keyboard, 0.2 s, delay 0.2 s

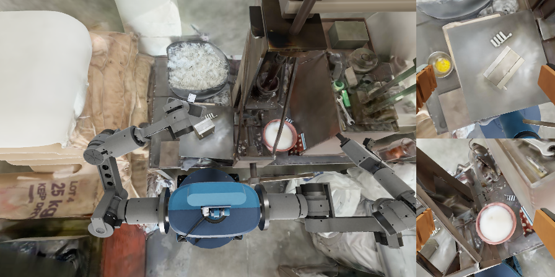R 503 717 216, -6 62 78, 85 44 -29, 68. L -57 829 391, 14 91 40, 96 -2 -29, 68. Camera 1223, 1 96 30, 100 -1 0

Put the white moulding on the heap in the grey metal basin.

L> d18 f42 w7 k4 q2 l4
